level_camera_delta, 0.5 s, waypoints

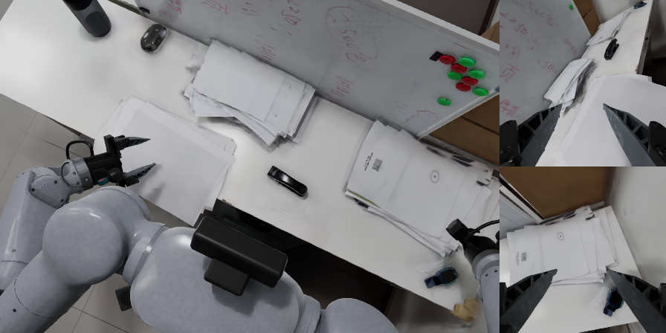R 519 994 -1, 18 90 39, 76 13 -64, 82. L -254 1004 204, 79 45 42, 10 57 -81, 65. Camera 1148, 0 99 16, 100 0 0

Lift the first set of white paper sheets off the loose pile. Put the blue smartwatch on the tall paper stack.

R507535437480528512500 L494563413525520509499
